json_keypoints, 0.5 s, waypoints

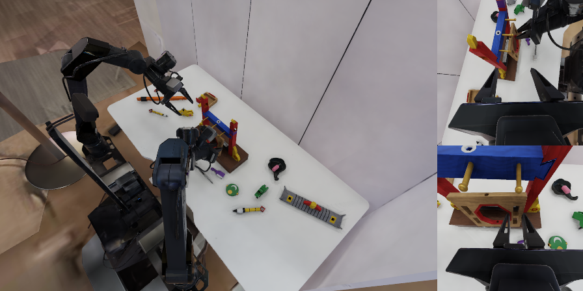R 376 -60 110, 85 2 -53, 4 -100 3, 25. L 352 116 222, 26 -70 -66, -97 -19 -17, 69. Camera 30 -471 900, 37 43 -82, 76 -65 0
{"right": {"points": [274.1, -61.9, 173.5, 375.1, -37.3, 109.4, 377.0, -81.8, 110.9]}, "left": {"points": [321.8, 200.7, 301.8, 309.2, 108.0, 214.5, 395.6, 124.8, 229.9]}}

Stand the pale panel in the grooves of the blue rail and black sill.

{"right": {"points": [286.2, -49.7, 172.0, 390.1, -37.5, 112.3, 390.5, -57.5, 112.3]}, "left": {"points": [321.9, 201.0, 301.9, 308.9, 108.0, 214.6, 396.2, 125.0, 230.2]}}
